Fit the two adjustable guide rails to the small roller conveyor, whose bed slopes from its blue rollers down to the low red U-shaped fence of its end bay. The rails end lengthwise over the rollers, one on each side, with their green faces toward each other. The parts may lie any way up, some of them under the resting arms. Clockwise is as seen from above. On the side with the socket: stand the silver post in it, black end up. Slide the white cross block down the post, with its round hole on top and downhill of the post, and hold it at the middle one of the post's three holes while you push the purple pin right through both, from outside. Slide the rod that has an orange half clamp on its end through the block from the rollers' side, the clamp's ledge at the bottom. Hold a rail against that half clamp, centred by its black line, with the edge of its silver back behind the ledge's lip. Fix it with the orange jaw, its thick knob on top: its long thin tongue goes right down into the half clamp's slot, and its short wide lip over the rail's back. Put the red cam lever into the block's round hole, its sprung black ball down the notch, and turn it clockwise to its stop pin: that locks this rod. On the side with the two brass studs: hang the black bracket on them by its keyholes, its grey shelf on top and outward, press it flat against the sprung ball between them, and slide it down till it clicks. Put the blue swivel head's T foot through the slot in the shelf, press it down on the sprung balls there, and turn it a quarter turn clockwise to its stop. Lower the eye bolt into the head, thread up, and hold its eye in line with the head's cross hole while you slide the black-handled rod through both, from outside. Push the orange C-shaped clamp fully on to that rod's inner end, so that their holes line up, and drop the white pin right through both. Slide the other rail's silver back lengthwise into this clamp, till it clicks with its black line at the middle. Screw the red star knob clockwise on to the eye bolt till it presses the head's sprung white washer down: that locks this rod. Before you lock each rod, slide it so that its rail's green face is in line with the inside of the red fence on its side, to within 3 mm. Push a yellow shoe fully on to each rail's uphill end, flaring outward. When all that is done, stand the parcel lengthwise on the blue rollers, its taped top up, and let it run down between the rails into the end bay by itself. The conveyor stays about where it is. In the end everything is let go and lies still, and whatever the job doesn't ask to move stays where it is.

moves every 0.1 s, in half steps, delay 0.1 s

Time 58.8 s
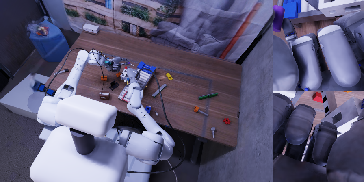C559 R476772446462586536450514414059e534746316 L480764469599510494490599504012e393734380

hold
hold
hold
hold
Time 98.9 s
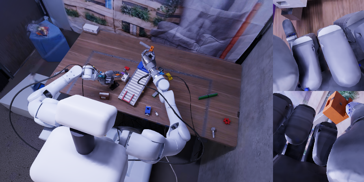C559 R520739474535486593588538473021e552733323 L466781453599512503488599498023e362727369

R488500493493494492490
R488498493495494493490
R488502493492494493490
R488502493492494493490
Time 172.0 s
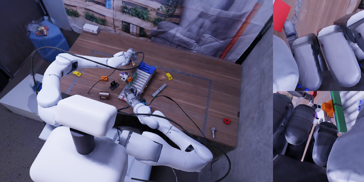C559 R494765410540536585589507455048e570721293 L479775479444575535553500585021e398693406

L504388472496522479490
L505396471495524476490
L507402467495526476490
L503422467495526476490
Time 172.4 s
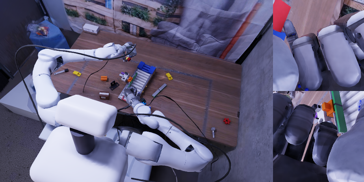C559 R494765410540536585589507455048e570721293 L481757473460583538564495577021e383684405

L504436465494526474490
L502460464493526475490
L501474466495526476490
L503486463493526475490e463512476
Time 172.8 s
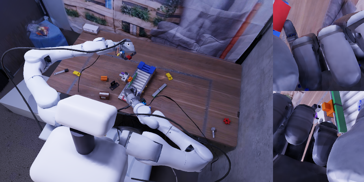C559 R494765410540536585589507455048e570721293 L484744464486591540578484561021e370680399

L501494462491526476490
L503500463491524476490
L502504464492524477490
L503510463492526477490
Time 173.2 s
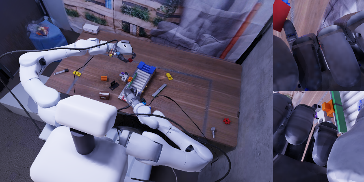C559 R494765410540536585589507455048e570721293 L485741456510593536584473546021e365682396

L503514463491526476490
L505518464491526476490
L507520460491526476490
L509522457490526478490
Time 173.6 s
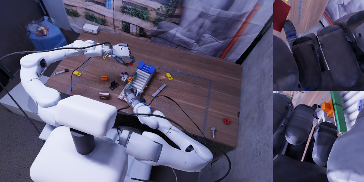C559 R494765410540536585589507455048e570721293 L487742448533590528586459531021e365685395

L510522458491526479490
L510520462491524479490
L509516468492520482490
L509514473493516484490
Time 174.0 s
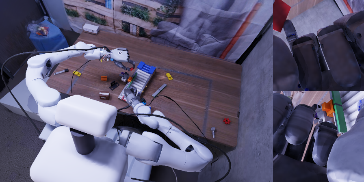C559 R494765410540536585589507455048e570721293 L488744441550585516583447518021e370690398

L505510482495510493490
L506510485496508495490
L504504484498510492490
L505506482496510491490
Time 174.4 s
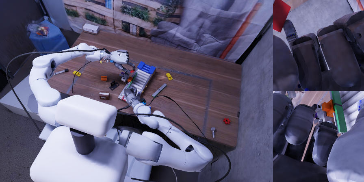C559 R494765410540536585589507455048e570721293 L489746437557582510581442513021e375693399

L505508482496510491490
L505508482496510491490
L506508485495508493490e521530500
L505506491497504498490e513524498
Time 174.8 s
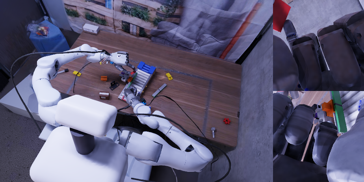C559 R494765410540536585589507455048e570721293 L490747435562578505578438509021e378695401

L505500496
hold
hold
hold
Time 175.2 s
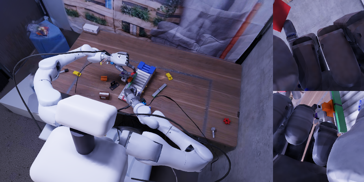C559 R494765410540536585589507455048e570721293 L490747434562578503578437509021e379698400

hold
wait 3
R502494504490498513500
R508486507481496526500
R523472520480498528496
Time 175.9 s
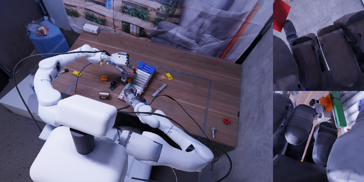C559 R493766409535544583589511456048e571719293 L490747434563578503578437509021e380698400

R527470522481500526500
R525470521482500527500
R523474520480498528500
R525476521480498528500
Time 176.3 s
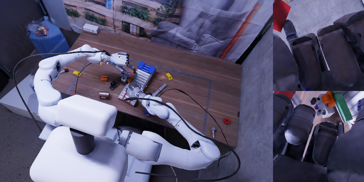C559 R495761410522563574586523455047e575711295 L490747434563578503578437509021e380698400

R525474521480498528500
R524478518479498529494
R523478520480498528494e498504520
R521478519480498528500e495510525
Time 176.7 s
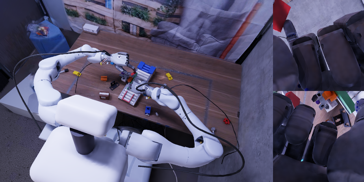C559 R498758412505578563582533453041e577707299 L490747434563578503578437509021e380698400

R518476517479500529500
R520478518478500531496
R518480517478498531495
R518482517477498528500
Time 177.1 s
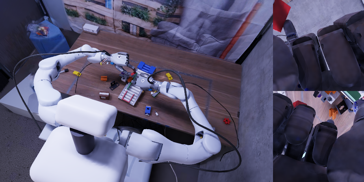C559 R500754414488585551575541449038e576708303 L490747434563578503578437509021e380698400

R516482516477498528500
R514482515478496531500
R515484513478496531500
R514484515476498530500
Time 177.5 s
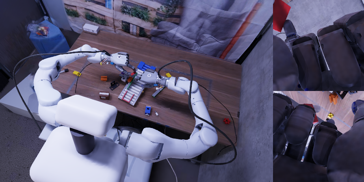C559 R503750416465587534566549442035e574709313 L490747434563578503578437509021e380698400

R514482515476498530500
R513482517476498530500
R513484517476498530500
R507488532482498524500
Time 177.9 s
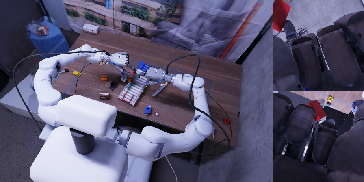C559 R505746418446582518556552435035e570709325 L490747434563578503578437509021e380698400

R501494539486498517500e469474579
R498494531492500509500e482468556
R501502523
R497504521
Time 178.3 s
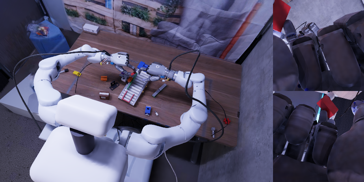C559 R506744424437577512550552431035e565706337 L490747434563578503578437509021e380698400

R493500521
R495500518
R495502513
R495502513
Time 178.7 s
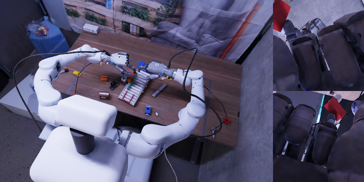C559 R505744428437577512550552431035e563703341 L490747434563578503578437509021e380698400

R495500513e487476527
R496500511e488476525
R499504506
R501504503
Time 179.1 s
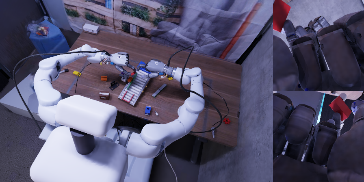C559 R504744430436576512550552431035e561700345 L490747434563578503578437509021e380698400

hold
hold
hold
hold
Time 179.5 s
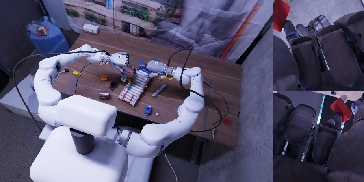C559 R504744431437577511551552431035e560700346 L490747434563578503578437509021e380698400

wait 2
R495502504
R492504507499500502500
R483504518498500503495
R478508527501500503495
R473508524
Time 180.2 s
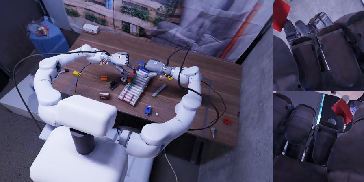C559 R502745433436576511550552431030e558700349 L490747434563578503578437509021e380698400

R472508516
R480508511e488492514
R483510502e497492505
R488516493
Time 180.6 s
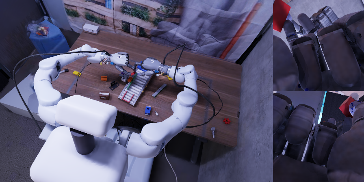C559 R497746436435575512549554431029e554699352 L490747434563578503578437509021e380698400

R489516491
R493508496
R491506495
R490508497
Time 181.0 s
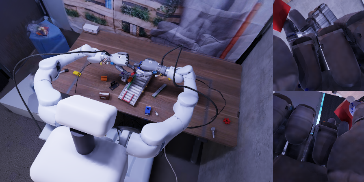C559 R495748435436576511550553431029e555699351 L490747434563578503578437509021e380698400

R489508496e502494501
R492506498e501490503
R499506495
hold
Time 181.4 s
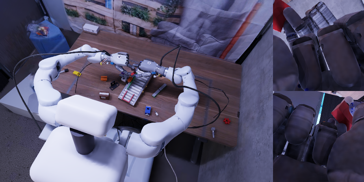C559 R493749435436576511550553431029e556699350 L490747434563578503577437509021e380698400

R500500500499500502472
R499500502499500502472
R500502500500500500492
R500502500500500500492
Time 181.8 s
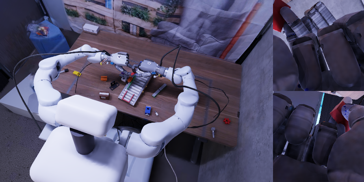C559 R493749435435575511550553431011e556698350 L490747434563578503577437509021e380698400

R500500500500500500492
hold
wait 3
L500500500500500500517
L500500500500500500517
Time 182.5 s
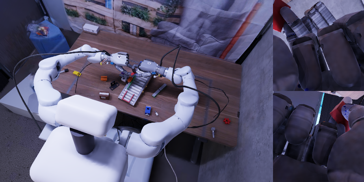C559 R493749435435575511550553431011e556698351 L490747434563578503577437509021e380698400

L500500500500500500514
hold
hold
hold
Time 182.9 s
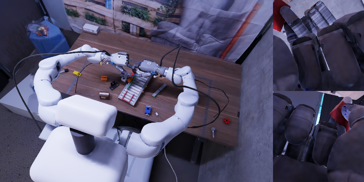C559 R493749435435576511550553431011e556698350 L490747434563578503577437509032e380698400

hold
L498496496
L494492494
L489486491
L485482489
L481476485e466502483
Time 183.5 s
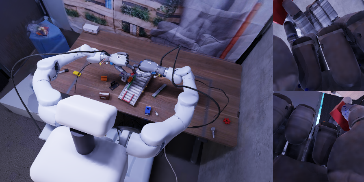C559 R493749435435575511550553431011e556698350 L489745432563578502577437509032e377697399

L476474482e464502479
L484482488
L492496498
hold
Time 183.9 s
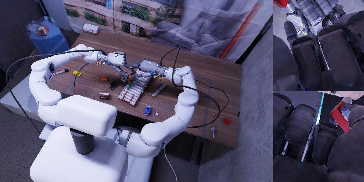C559 R493749435435575511550553431011e556698350 L486741429563578503577437509032e372697397

hold
L484494500507488504505
L470486499513476510505
L456482496514470512506
L454482492515470513505
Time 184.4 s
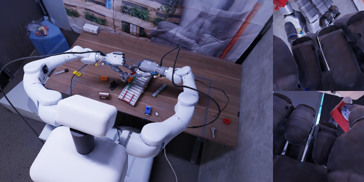C559 R493749435435575511550553431011e556698350 L484739429559580514579440514036e362694391

L455486490515470513506
L457486491515470513505
L466492492512478511500
Re500488504 L476494493507486508500
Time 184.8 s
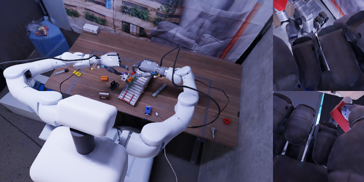C559 R493749435435575511550553431011e556698351 L476736429547582533580445524043e348686378

Re500486504 L483498497504488505500
R502506497 L487500499505490503500
R501504498 L486506497504490505500
L485510494503490506500
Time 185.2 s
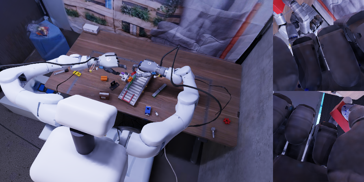C559 R493749435435575511550553431011e556697351 L473735429541582541580446528043e344685372

L486508492502490504505
L486510492502492504505
L483512493504488505505
L482512495506486506500
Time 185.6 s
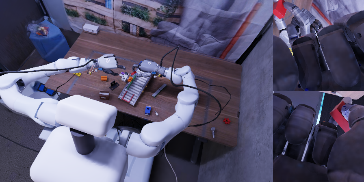C559 R493749435435575511550553431011e556697351 L470735428535581546579448531047e342688366

R487510502504498484493 L481516489505486507500
R475518507510496471493 L480520491505484507500e487526458
R468510507513492468493 L474532490508480509508e485556445
R467510506514492467493e515458497 L469542489510474510508
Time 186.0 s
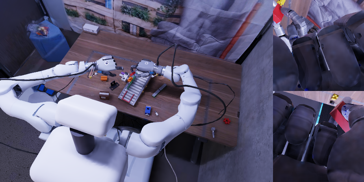C559 R491752436446583513558548434011e559694349 L466738428525580555579450537051e340691358

R471510506512494467493e513460498 L472556489509474508512
R474510501509494473493 L477568487508478507509e499576444
R477508503508494477493 L480572486503482506500e506580448
R478510506509494475493 L486568488502484501500
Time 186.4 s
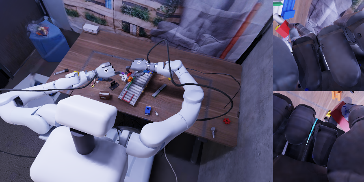C559 R486755437462591518568540439011e561688349 L461747428510576565576452544063e338702349

R475512507511494472493 L486568492505484503500
R476506502509494480493 L490560490501488503500
R476506502508496482493 L490560490501490503500e513542473
R480514507508496477493 L487566499504488505500e518548469
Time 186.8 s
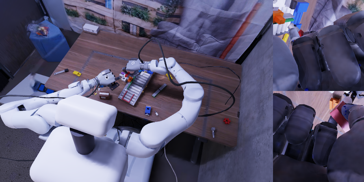C559 R482757438477595522577532444011e561684350 L458760427502574567573453550064e340712343

R476510502508494477493 L487572495502486504500
R472512505509494473493 L494542494499492502500
R470516508512494467493 L500516496
R464516507513492466493
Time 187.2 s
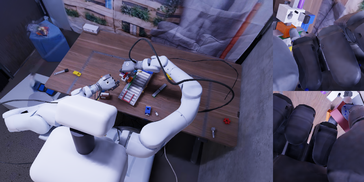C559 R478761440497596529583519448011e559681353 L456771426495572569570453554064e343720337

R465516505512492467493
R476508502508494482493
R488512500504498493493
R499518502503500495493
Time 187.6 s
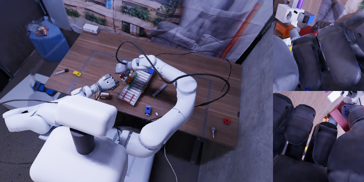C559 R472763441511593535588507453011e554678357 L456771426495572570570453554064e343720338

R496520500
R494520499499500497493
R497518501
R499518502500500496493
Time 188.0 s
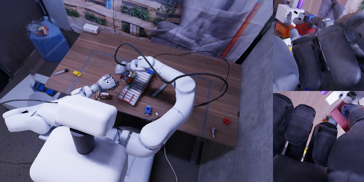C559 R472766442514592536588505453011e553679357 L456771426495572569570453554064e343720338

R499518502
R499512502
R502508501
hold
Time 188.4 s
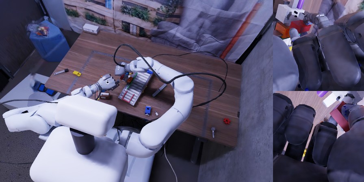C559 R472769442515592536588504453011e552680358 L456771426495572569570453554064e343720338

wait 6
R500502500501500498493
R500504500502500497493
R499504497
R498504496
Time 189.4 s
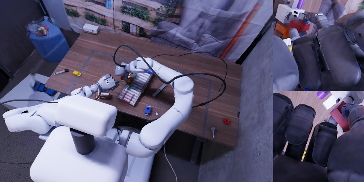C559 R472770442517591537588503453011e552681358 L456771426495572569570453554064e343720338

R498506499
R498506499
R500506500
R502504501
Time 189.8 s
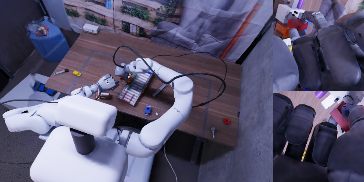C559 R472771442517591537588503453011e551681358 L456771426495572569570453554064e343720338

R502506501
R500508500
R500506500
hold
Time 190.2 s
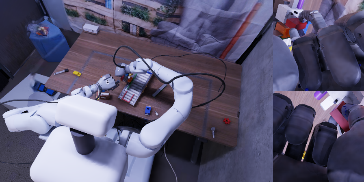C559 R472772442517591537588503453011e551682358 L456771426495572569570453554064e343720338

hold
hold
R499506502
R501512503499500502493
R501516503
